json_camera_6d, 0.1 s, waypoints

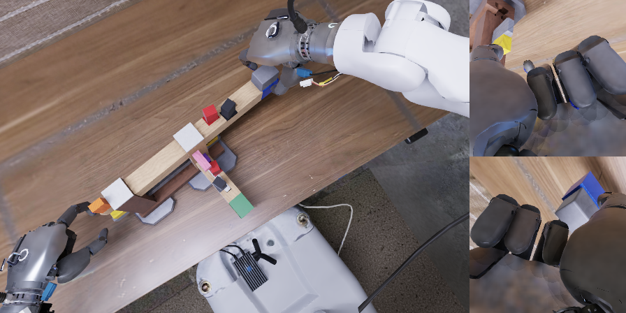R 64 -159 595, 0 20 98, 61 77 -16, 48, tips -26 -135 239, -23 -189 238, -4 -138 138, 19 -142 130, 32 -145 124. L -277 135 607, 37 -12 92, -57 -81 13, 34, tips -49 145 229, -47 186 230, -18 138 131, 4 142 127, 22 144 123. Camera 768, 0 -21 -98
{"right": {"position": [0.064, -0.159, 0.595], "rotation": [0.789, -0.601, 0.124, 0.614, 0.773, -0.159], "gripper": 0.048, "thumb": [-0.026, -0.135, 0.239], "index": [-0.023, -0.189, 0.238], "middle": [-0.004, -0.138, 0.138], "ring": [0.019, -0.142, 0.130], "little": [0.032, -0.145, 0.124]}, "left": {"position": [-0.277, 0.135, 0.607], "rotation": [-0.736, 0.569, 0.367, -0.567, -0.814, 0.125], "gripper": 0.034, "thumb": [-0.049, 0.145, 0.229], "index": [-0.047, 0.186, 0.230], "middle": [-0.018, 0.138, 0.131], "ring": [0.004, 0.142, 0.127], "little": [0.022, 0.144, 0.123]}}

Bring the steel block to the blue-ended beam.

{"right": {"position": [0.063, -0.160, 0.592], "rotation": [0.790, -0.601, 0.123, 0.613, 0.773, -0.162], "gripper": 0.054, "thumb": [-0.027, -0.133, 0.239], "index": [-0.024, -0.190, 0.239], "middle": [-0.004, -0.138, 0.138], "ring": [0.019, -0.142, 0.130], "little": [0.032, -0.145, 0.124]}, "left": {"position": [-0.277, 0.135, 0.607], "rotation": [-0.737, 0.562, 0.376, -0.561, -0.818, 0.123], "gripper": 0.036, "thumb": [-0.049, 0.146, 0.229], "index": [-0.047, 0.185, 0.230], "middle": [-0.018, 0.138, 0.131], "ring": [0.004, 0.142, 0.127], "little": [0.022, 0.145, 0.123]}}
